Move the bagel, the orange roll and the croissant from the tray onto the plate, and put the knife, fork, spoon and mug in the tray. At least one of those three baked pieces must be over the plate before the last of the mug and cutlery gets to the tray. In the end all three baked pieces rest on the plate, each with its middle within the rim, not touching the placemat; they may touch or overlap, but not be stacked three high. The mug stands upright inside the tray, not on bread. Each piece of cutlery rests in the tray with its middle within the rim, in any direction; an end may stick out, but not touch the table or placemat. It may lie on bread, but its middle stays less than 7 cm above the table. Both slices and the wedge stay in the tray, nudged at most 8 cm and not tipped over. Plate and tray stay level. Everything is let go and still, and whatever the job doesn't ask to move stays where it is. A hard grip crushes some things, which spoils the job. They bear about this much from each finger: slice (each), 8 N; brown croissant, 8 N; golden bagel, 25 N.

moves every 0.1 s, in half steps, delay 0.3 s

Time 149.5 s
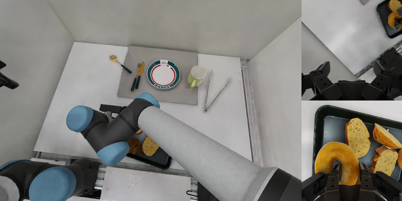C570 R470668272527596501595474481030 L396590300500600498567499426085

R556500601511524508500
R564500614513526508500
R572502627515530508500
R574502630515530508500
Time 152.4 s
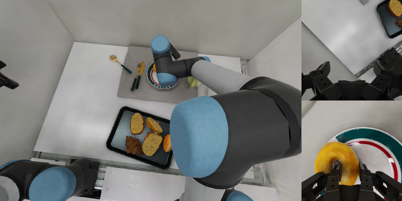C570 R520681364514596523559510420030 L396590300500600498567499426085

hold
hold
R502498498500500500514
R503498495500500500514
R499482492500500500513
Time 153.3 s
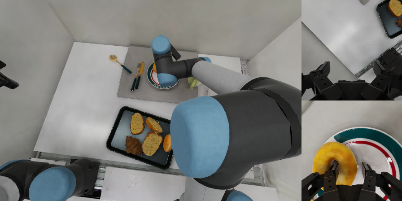C570 R520680363514596522559510420044 L396590300500600498567499426085

R423424447486460504500
R395448435482448505500
R383470433482446505500
R383494433482448503500
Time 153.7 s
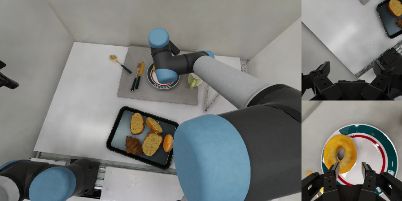C570 R512667356510598518569506428044 L396590300500600498567499426085

R392500437482452503500
R407508443484458502500
R413514448486462504500
R429518456488468504500
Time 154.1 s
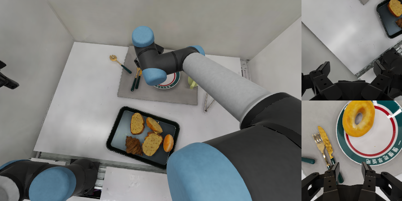C570 R492665344503600509589501454044 L396590300500600498567499426085

R438518461490472501500
R453516469494484501500
R460516474496492501500
R478510487
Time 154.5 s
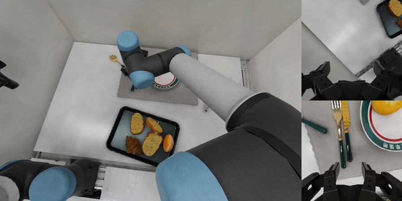C570 R479667336500600502597500474044 L396590300500600498567499426085

R489506494
hold
hold
R497516492500500500485
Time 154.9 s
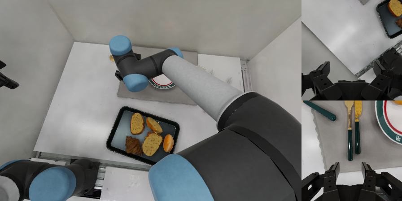C570 R474669333500600500597500477044 L396590300500600498567499426085

R494528487500500500485
R494548487500500500486
R497558490
R499560494
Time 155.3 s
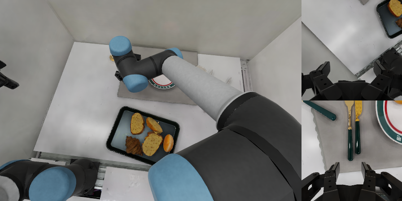C570 R473671332500600500597500477030 L396590300500600498567499426085

R499552496
R499538496
R499530496
R499516496
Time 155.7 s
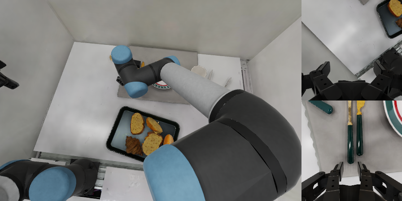C570 R473680331500600500597500477029 L396590300500600498567499426085

R500508498
hold
hold
R500502498500498500471
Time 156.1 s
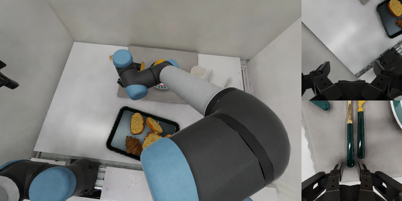C570 R473684331500600500597500477029 L396590300500600498567499426085

R500500500500498500471
R500500500500500500472
R500498500500500500485
R500486500500500500484
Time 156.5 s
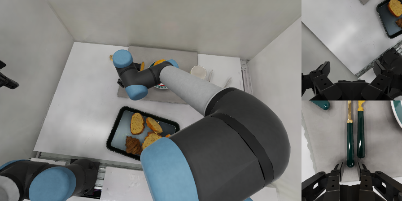C570 R473685331500600500598500478015 L396590300500600498567499426085

R500472500500500500484
R500450500
R498434502
R498430502
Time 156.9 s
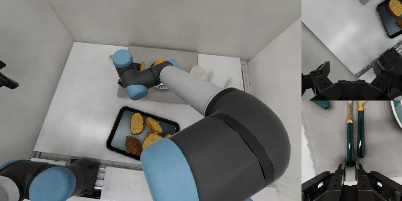C570 R473683331500600500597500478016 L396590300500600498567499426085

R499434504
R498458502
R499476504
R498490502
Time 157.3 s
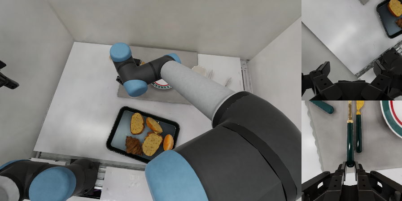C570 R473673330500600499597500477016 L396590300500600498567499426085

R499490504
R500494502
hold
hold
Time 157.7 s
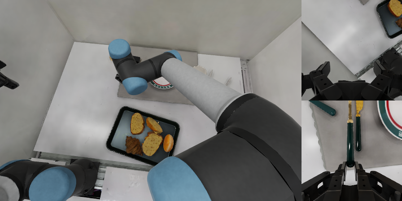C570 R473671331500600500597500477016 L396590300500600498567499426085

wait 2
R495496482
R491494465
R485490440
R481488426
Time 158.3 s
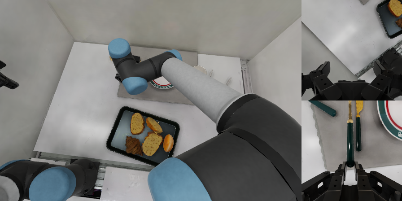C570 R473670330500600500597500477016 L396590300500600498567499426085

R475488403500502500490
R471488389
R469492373500504500490
R468492367
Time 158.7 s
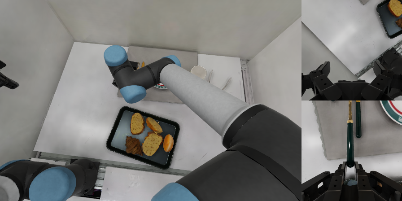C570 R470668318500600500597500477016 L396590300500600498567499426085

R467498361500504500490
R465500362
R466502366500504500490
R466500370
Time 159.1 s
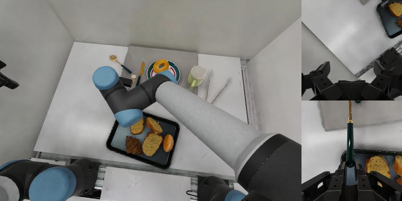C570 R464666294500600500597500475016 L396590300500600498567499426085

R472508381500504500490
R473516389
R478536410
R483548426
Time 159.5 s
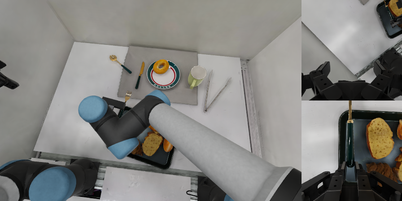C570 R458666271500600500596500473016 L396590300500600498567499426085

R491560453
R493562467
R498558484
R501552490
